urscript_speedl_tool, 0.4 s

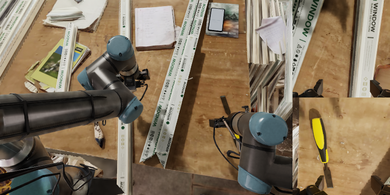R 249 745 229, -1 93 36, -100 1 -4, 87. L -121 738 416, -2 99 17, -100 -1 -9, 88. Camera 866, -8 91 42, 100 9 0

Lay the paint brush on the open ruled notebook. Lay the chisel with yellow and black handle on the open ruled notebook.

speedl(in_tool([0.049, -0.070, 0.047, -0.02, 0.01, -0.04]), a=5) # right
rq_move(0) # right
speedl(in_tool([0.143, 0.240, -0.009, -0.05, 0.00, -0.34]), a=5) # left
rq_move(0) # left
